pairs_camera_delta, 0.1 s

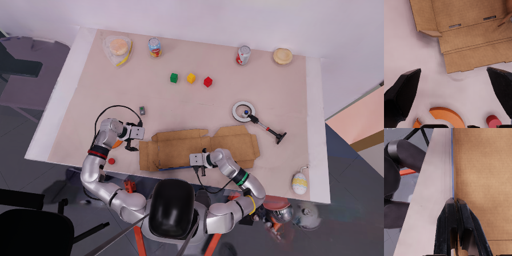R 5 168 1025, -66 33 68, -11 -93 35, 3. L -237 55 1020, 42 35 84, -9 93 -35, 84. Camera 1057, 2 -36 -93

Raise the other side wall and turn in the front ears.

R: position x=+0 y=+0 z=+0 rotation rx=+0.0 ry=+0.0 rz=+0.0 grip=-3 | L: position x=-24 y=-18 z=+12 rotation rx=+6.9 ry=+1.9 rz=+5.7
